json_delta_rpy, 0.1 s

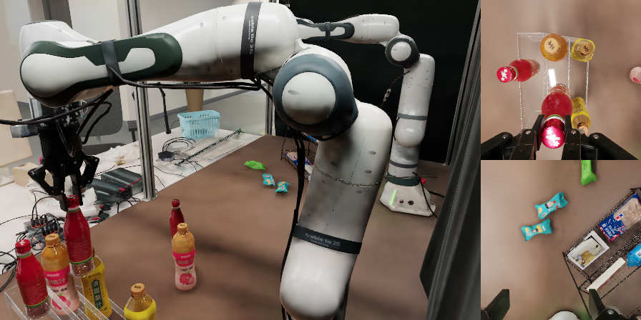R 499 -444 443, -17 -5 -98, 6 -100 4, 88. L 490 688 411, -1 2 -100, -15 -99 -2, 27. Camera -169 1082 762, 49 -80 -35, -85 -53 0

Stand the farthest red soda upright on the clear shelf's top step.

{"left": {"position": {"x": -2.2, "y": 13.6, "z": -2.6}, "grip": 0.00}}
